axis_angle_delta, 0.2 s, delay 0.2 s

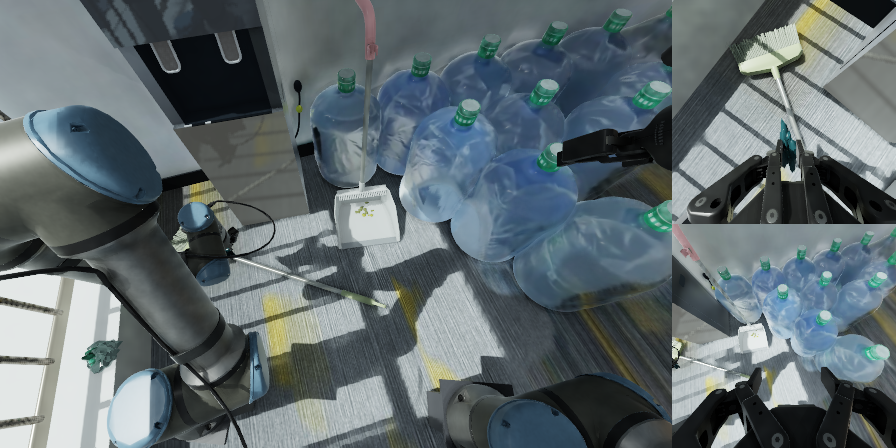R 381 -375 726, 49 1 -87, 2 -100 0, 88. L 415 405 206, 14 19 -97, 83 -56 1, 24. Camera 75 -31 1065, 47 7 -88, 7 -100 -5

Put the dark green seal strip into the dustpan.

left position: 5.5 -12.4 -1.9; rotation: 0.07 -0.02 -1.00 7.5; gripper: 0.0
